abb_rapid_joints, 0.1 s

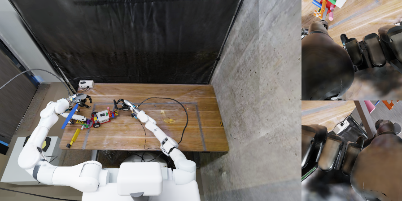R joints -17 1 -47 -43 -2 22 -2, 634 234 170, -6 95 -29, -100 -6 2, 36, tips -30 -138 240, -27 -184 241, -7 -144 142, 13 -146 138, 32 -150 128. L joints -101 88 166 -92 -12 -14 -28, 562 415 308, -5 -33 -94, 99 14 -10, 33, tips -34 147 232, -34 189 233, -12 152 144, 5 158 133, 24 162 123. Camera -106 -29 1373, 55 -2 -83, -2 -100 2
T_ROB_R: MoveAbsJ [-17.5,0.8,-46.6,-43.1,-1.6,21.6,-2.4], vmax, fine, tool0;
T_ROB_R: g_MoveTo 35.6;
T_ROB_R: Set_thumb [-29.8,-138.0,239.7];
T_ROB_R: Set_index [-27.4,-183.5,240.8];
T_ROB_R: Set_middle [-7.5,-144.1,141.8];
T_ROB_R: Set_ring [12.5,-146.0,137.6];
T_ROB_R: Set_little [32.2,-149.6,128.1];
T_ROB_L: MoveAbsJ [-100.8,88.1,165.8,-91.7,-12.0,-13.6,-28.5], vmax, fine, tool0;
T_ROB_L: g_MoveTo 33.4;
T_ROB_L: Set_thumb [-34.1,147.1,232.2];
T_ROB_L: Set_index [-34.5,189.0,232.8];
T_ROB_L: Set_middle [-12.3,152.4,143.9];
T_ROB_L: Set_ring [5.3,158.4,133.0];
T_ROB_L: Set_little [24.1,162.5,123.1];

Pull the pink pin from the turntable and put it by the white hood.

T_ROB_R: MoveAbsJ [-18.4,-1.9,-45.6,-46.2,-0.8,20.9,-0.9], vmax, fine, tool0;
T_ROB_R: g_MoveTo 38.6;
T_ROB_R: Set_thumb [-29.6,-138.3,239.6];
T_ROB_R: Set_index [-27.3,-183.2,240.8];
T_ROB_R: Set_little [32.1,-149.7,128.0];
T_ROB_L: g_MoveTo 35.3;
T_ROB_L: Set_thumb [-34.0,147.4,232.1];
T_ROB_L: Set_index [-34.3,188.4,232.7];
T_ROB_L: Set_middle [-12.2,152.3,144.0];
